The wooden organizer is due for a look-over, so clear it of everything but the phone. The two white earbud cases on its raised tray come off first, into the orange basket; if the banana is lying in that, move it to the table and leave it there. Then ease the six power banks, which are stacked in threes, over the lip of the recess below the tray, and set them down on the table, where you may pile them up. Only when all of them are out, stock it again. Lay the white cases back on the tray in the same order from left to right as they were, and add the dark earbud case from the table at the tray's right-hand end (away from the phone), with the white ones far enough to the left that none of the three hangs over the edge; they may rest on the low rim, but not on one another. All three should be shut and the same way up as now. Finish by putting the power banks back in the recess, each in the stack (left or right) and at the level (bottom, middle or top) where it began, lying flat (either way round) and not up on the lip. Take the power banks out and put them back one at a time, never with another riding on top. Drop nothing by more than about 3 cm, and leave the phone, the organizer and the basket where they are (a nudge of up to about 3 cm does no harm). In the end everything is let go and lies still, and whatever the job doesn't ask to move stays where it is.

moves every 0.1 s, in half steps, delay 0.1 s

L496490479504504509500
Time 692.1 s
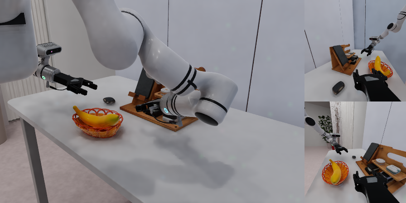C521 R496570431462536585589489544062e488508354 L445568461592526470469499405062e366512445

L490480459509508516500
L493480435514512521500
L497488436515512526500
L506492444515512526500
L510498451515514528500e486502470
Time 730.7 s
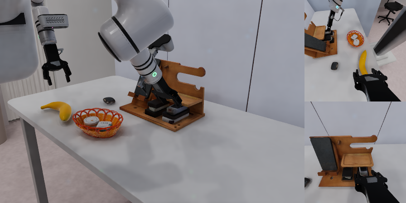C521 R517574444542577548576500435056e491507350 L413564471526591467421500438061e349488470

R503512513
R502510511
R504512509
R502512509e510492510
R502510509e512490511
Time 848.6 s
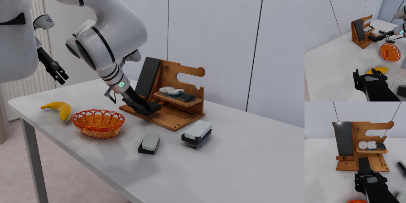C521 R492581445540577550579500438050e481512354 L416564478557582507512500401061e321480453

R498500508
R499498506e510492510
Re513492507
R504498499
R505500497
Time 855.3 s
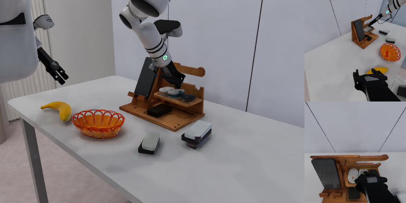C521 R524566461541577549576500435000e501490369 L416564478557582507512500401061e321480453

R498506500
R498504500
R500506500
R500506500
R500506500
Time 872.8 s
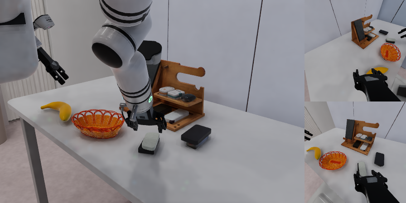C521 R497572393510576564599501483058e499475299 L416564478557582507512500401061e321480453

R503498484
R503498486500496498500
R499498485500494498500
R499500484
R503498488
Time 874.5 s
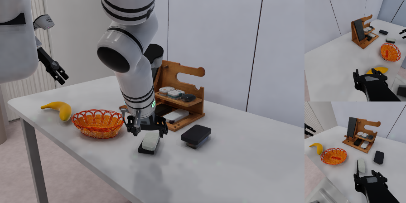C521 R498574390508577563599499488058e498473298 L416564478557582507512500401061e321480453

R494522527
R499526524500498502500
R498526526
R497518522
R492516517
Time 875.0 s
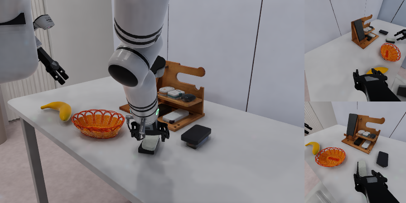C521 R499581397507577564599499490058e501480304 L416564478557582507512500401061e321480453

R495516513
R496514511
R494512509
R496512509
R494510507
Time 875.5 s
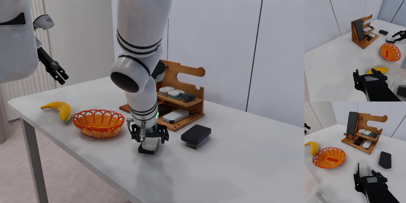C521 R499584399507577564599499490058e501483307 L416564478557582507512500401061e321480453

R492508507
R495508505
R495506503500500502470
R493504503502500502470
R494504501500500502480
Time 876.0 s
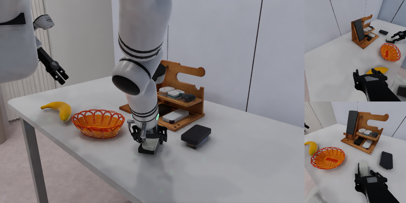C521 R499585401507577564599500490039e501485308 L416564478557582507512500401061e321480453

R494502499500500502490
R496502499500500502490
R497502497500500500490
R498502498
hold
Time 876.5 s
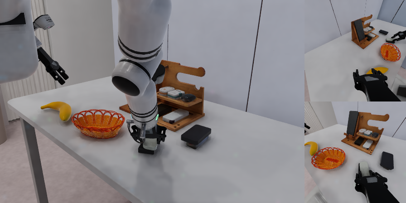C521 R499585401507576564599500490039e501484309 L416564478557582507512500401061e321480453

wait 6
R499478506500502500490
R497456514500506500490
R501454545500512498490
R503470564500520498490
R496476575502520500490
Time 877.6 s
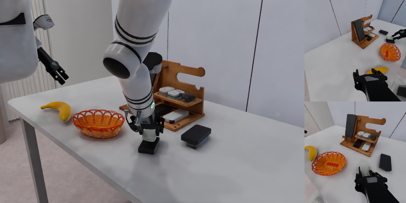C521 R498579405512577562598499482039e504484312 L416564478557582507512500401061e321480453

R490480578504518501490
R491480580502520498490
R487480579504520501490
R484484583504520501490
R489492579502522500490
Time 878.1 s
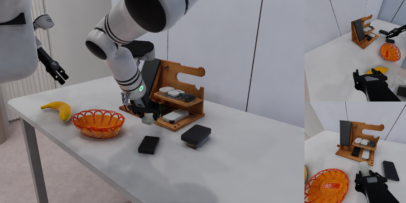C521 R498576422524577559593499463039e503495329 L416564478557582507512500401061e321480453

R485492581504522501490
R484496576504520501490e453546576
R485498568502516500490
R485500560502514500490
R488498548504512501490
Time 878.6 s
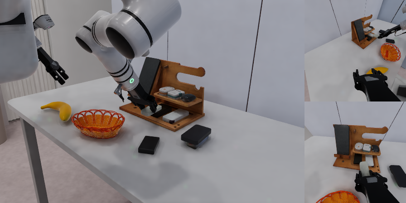C521 R497576438535577553584499446039e494505347 L416564478557582507512500401061e321480453

R490496537504506501490
R496494530502506500490
R498496526502506498490
R495496525502504498490
R497496522502504500490e500492529
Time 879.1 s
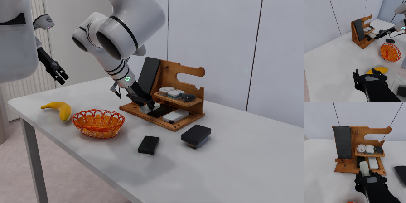C521 R495577445539577551580499440039e489507356 L416564478557582507512500401061e321480453

R500494520e504488529
R502494519500502498490
R504494517
R496496518502504500490
R497496512
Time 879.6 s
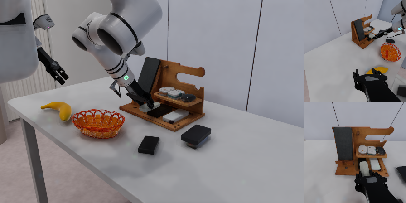C521 R495578449540577549578499438039e488506361 L416564478557582507512500401061e321480453

R498494508e506492511
R503492507e509492508
R507492506
R507494506
R505494505
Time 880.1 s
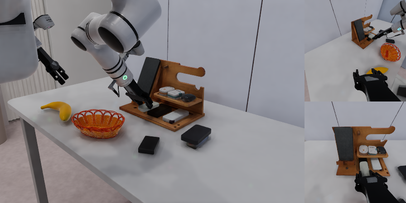C521 R494578449540577549578500437039e488505363 L416564478557582507512500401061e321480453

R503496503
R502496502
hold
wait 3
R515506517
R529512529
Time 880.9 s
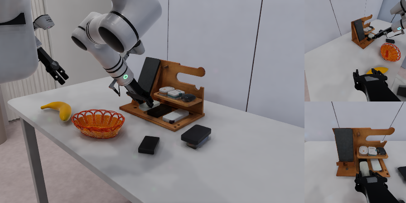C521 R496577450540577550578500437039e489505363 L416564478557582507512500401061e321480453

R524512530
R508508518
R505506515
R507508516e508484520
R509508514e510482521
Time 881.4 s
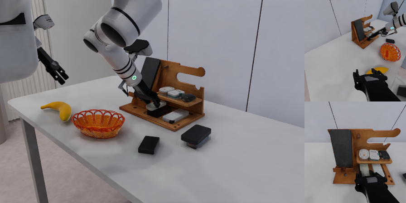C521 R501579456541577550577500437039e489503367 L416564478557582507512500401061e321480453

R512504513
R512504509
R509506508
R506504509
R501506506
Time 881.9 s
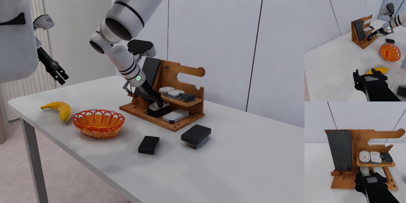C521 R504581459541577550577500437039e490501370 L416564478557582507512500401061e321480453

R495508503
R496508501e506490511
R496506499e508488512
R502500502500498498514
R502502498500500498511
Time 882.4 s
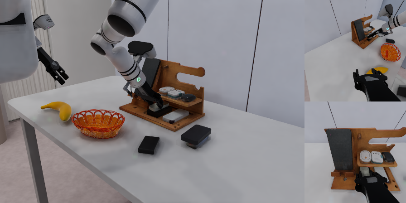C521 R504582460540577550578500437040e490499372 L416564478557582507512500401061e321480453

R500502498500500500508
R499506496
R499504496
hold
hold
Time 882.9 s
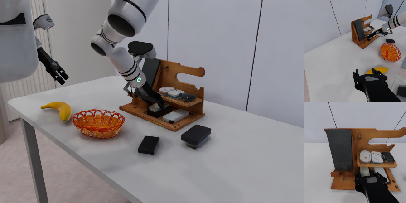C521 R504582460540576550578500437049e491499372 L416564478557582507512500401061e321480453

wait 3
R497494497
R493488492
R490480488
R490474481
R485464472
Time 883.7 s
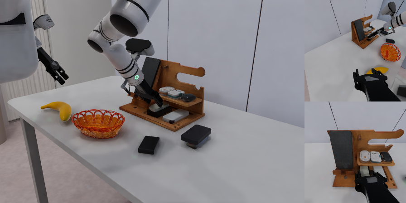C521 R502579458540576550578500437049e492499370 L416564478557582507512500401061e321480453

R485458464
R509472449
R530488437498498498500
R540496437
R539496441500498500513
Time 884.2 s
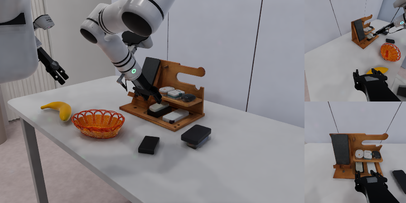C521 R502572445540577551579500439049e500497359 L416564478557582507512500401061e321480453

R538498437500498500513
R542500435498498498508
R540500439
R540498437500498500500
R538500437
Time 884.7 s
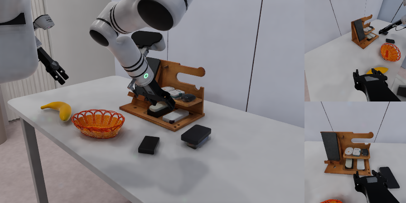C521 R510571431538577552581500441061e506494345 L416564478557582507512500401061e321480453

R540500437500498500500e510478422
R539498435e507474420
R539498435500498500500
R535498440
R532500447
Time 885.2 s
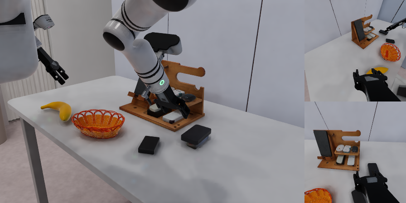C521 R518571416536577553582501443061e509487327 L416564478557582507512500401061e321480453

R526500454498498498500
R522498464
R516498475
R512498480
R509498486
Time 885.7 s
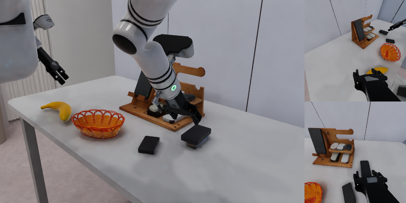C521 R523571406537577553583499444061e509481318 L416564478557582507512500401061e321480453

R509498486502498500500
R508498490
R511498488
R508498490
R508498490
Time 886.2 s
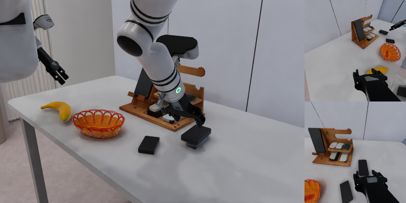C521 R525571403536577554583500444061e508479314 L416564478557582507512500401061e321480453

R508498491
R507498497
R504498501
hold
hold
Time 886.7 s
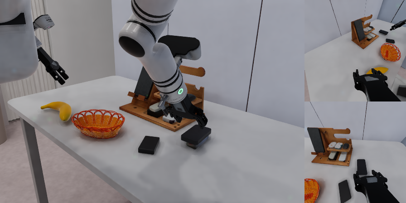C521 R526571401536577553583500444061e508479314 L416564478557582507512500401061e321480453

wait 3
R506522518500506500500
R512538531500510500500
R501534533500508502500
R500528527
R504526521
R502524519
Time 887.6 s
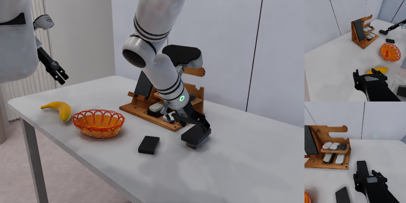C521 R530578407540577551580499439061e507485320 L416564478557582507512500401061e321480453

R499518514
R498516510
R498514510
R497512512
R500512510
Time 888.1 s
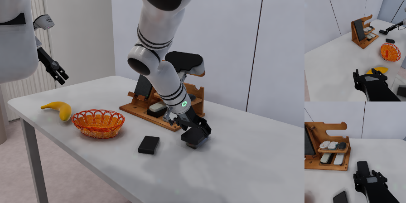C521 R531582409539577551580499440061e507488323 L416564478557582507512500401061e321480453

R498512508
R497508505
R496508507
R499508506
R497506505502498500477
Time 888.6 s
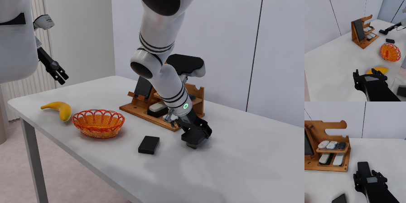C521 R532584411539577551580499440061e507489324 L416564478557582507512500401061e321480453

R493504503502498502477
R496504499500500502485
R496504499500500502485
R496504499500500500485
R496504499
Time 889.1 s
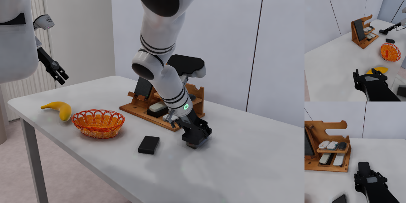C521 R532584411539576552580500440054e507489325 L416564478557582507512500401061e321480453

R496502499
R497502497
R497502497
R496502499
R496502499
R496502499
R498502500
hold
R491482502
R487460505
R473462523500502498490
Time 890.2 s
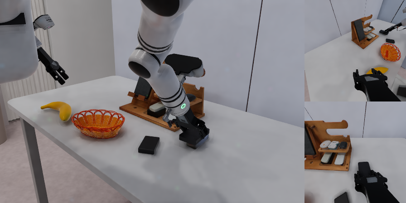C521 R529582411538577551580501440054e507489325 L416564478557582507512500401061e321480453

R462480535499506496490
R448492540
R449492548502502498490
R454490554503506497490
R453490557
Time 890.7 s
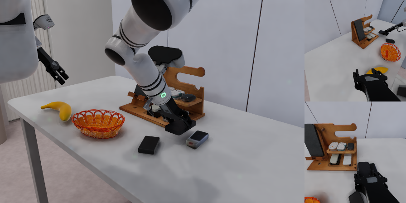C521 R519580418541577548577499436054e505494332 L416564478557582507512500401061e321480453

R463490560502502498490
R480490555502504498490e473530549
R480490553502504498490e475526542
R481496539
R487492532
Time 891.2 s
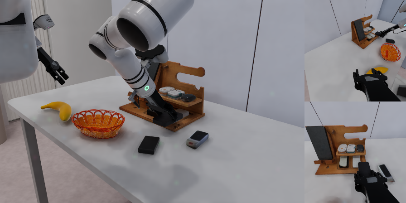C521 R511579429543577547574500433054e499502343 L416564478557582507512500401061e321480453

R496490528
R499492524502502498490
R499492522
R498492520
R500492518
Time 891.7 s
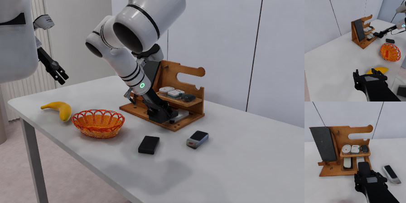C521 R509579434543577547574500433054e497503348 L416564478557582507512500401061e321480453

R500492518
R502492519500502498490
R503492515
R502492511
R505494507
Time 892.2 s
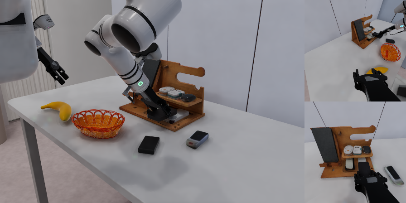C521 R508579437543577546573500432054e496503352 L416564478557582507512500401061e321480453

R507494506
R507492506
R505494505
R503496503
hold
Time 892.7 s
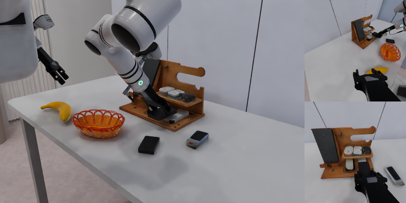C521 R508578438544577547573500432054e496503352 L416564478557582507512500401061e321480453

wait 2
R517504516
R532510531
R531510537
R521510535
R516508530
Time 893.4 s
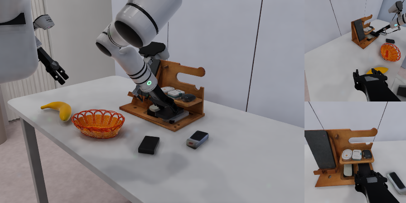C521 R515580443545577546573499432054e497502356 L416564478557582507512500401061e321480453

R506506518
R503506515
R505506513
R507504514502500500490
R503504513
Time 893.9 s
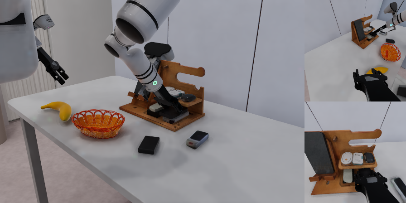C521 R518581447544576547573499432054e496501359 L416564478557582507512500401061e321480453

R503504513
R503504513
R501506506
R497506503
R495506503
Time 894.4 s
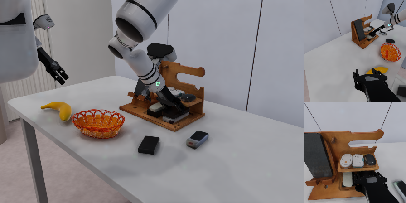C521 R520582449545576547573500432054e496500361 L416564478557582507512500401061e321480453

R495506503
R495504503500500500514
R496502501500500500509
R496500501500500500507
R496502499
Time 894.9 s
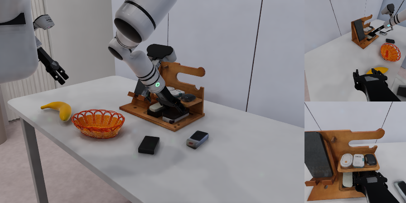C521 R520583450545576547573499431061e495501362 L416564478557582507512500401061e321480453

R494502499
R496502499
hold
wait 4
R497494497
R493488492
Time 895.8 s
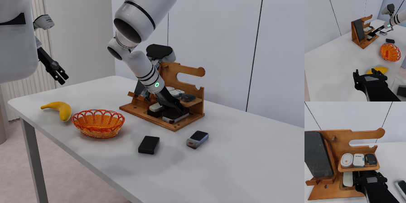C521 R519583450545576547573499432061e495501361 L416564478557582507512500401061e321480453

R491478486
R490472479
R485464472
R481460465500498500500
R483474447500492500500
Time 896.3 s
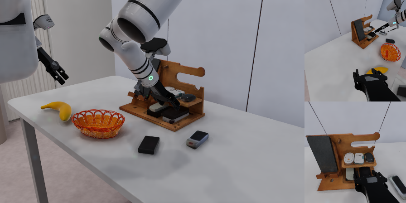C521 R514576445544576548573500432061e498500357 L416564478557582507512500401061e321480453

R486490432498486500500
R494498433496488499500
R493498437498486500500
R488500434498482500500e509488418
R490502430496484499500e505486417
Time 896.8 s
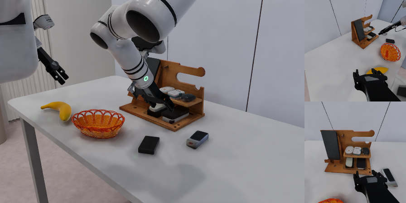C521 R508573431536577552582500443061e503498341 L416564478557582507512500401061e321480453

R488502430498484500500
R485502427498482500500
R491504428498484500500
R490502430498484500500
R486502430496482499500
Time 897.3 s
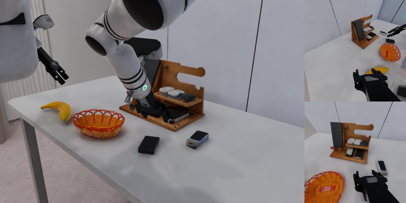C521 R502574413526578557591501458061e503491320 L416564478557582507512500401061e321480453

R486502432496482499500
R489500436498484500500
R490502441498486500500
R490502449498488500500
R492500459498490500500
